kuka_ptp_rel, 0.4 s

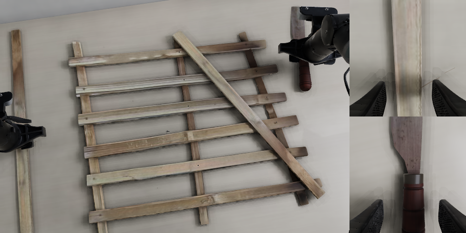R joints -10 131 -93 -3 44 6, 481 -403 30, 25 -7 -97, -27 -96 0, 57. L joints 5 122 -73 -1 43 5, 395 323 23, 10 0 -100, -1 -100 0, 48. Camera 83 12 873, 34 -7 -94, -19 -98 0

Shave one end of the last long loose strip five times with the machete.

R: PTP_REL {A1 0.00, A2 0.48, A3 0.15, A4 -0.04, A5 -0.68, A6 0.05}
R: GRIP(58.1)
L: PTP_REL {A1 0.01, A2 -0.06, A3 0.12, A4 0.00, A5 -0.04, A6 0.01}
L: GRIP(46.2)
